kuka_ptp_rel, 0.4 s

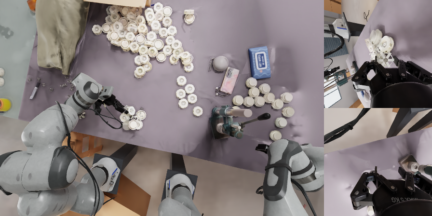R joints -22 10 -24 -122 -1 118 -28, 343 -617 181, -20 11 -97, 29 96 4, 76. L joints -4 27 14 -127 -42 110 73, 405 193 44, -38 -62 -69, 35 59 -73, 61. Camera 469 -99 1025, 0 6 -100, 19 -98 -6

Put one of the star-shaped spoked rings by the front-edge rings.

R: PTP_REL {A1 2.69, A2 -22.66, A3 2.62, A4 -18.30, A5 -7.67, A6 -0.35, A7 4.67}
R: GRIP(77.1)
L: PTP_REL {A1 -0.11, A2 -3.28, A3 0.38, A4 -0.76, A5 1.55, A6 -1.59, A7 -2.07}
L: GRIP(20.6)
